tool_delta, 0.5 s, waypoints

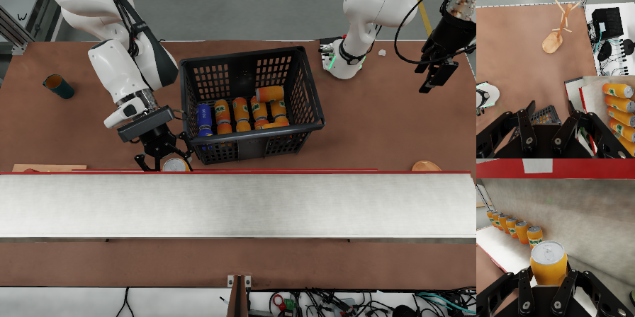R -162 606 159, 43 51 -75, -85 -5 -53, 67. L 478 536 399, 7 97 -24, -25 -21 -95, 77. Camera 1019, -1 95 32, 100 1 0

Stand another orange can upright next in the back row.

R528503589499510506459 L500500500500501500500
